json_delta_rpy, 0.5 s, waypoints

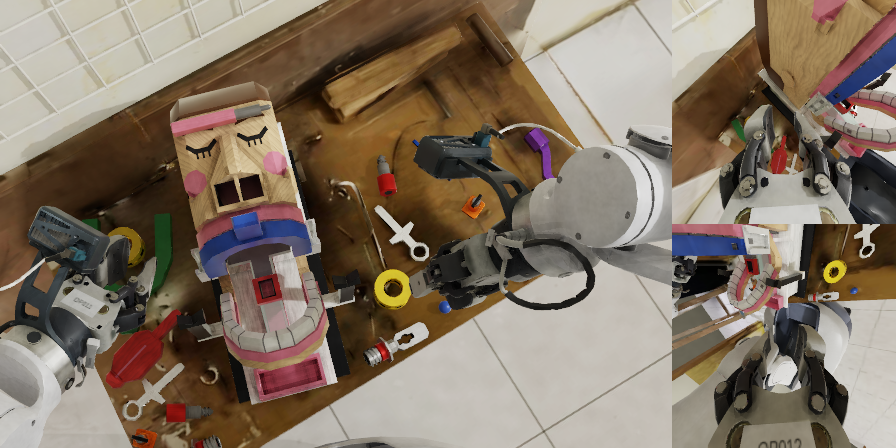R 314 -130 254, 2 57 -82, 2 -82 -57, 33. L 424 148 203, 60 -62 -51, -66 -74 12, 26. Camera 175 1 1114, 25 -6 -97, -25 -97 0

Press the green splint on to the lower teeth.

{"left": {"position": {"x": 7.8, "y": 48.7, "z": -91.6}, "rotation": {"roll": 9.7, "pitch": 8.2, "yaw": 33.4}}}
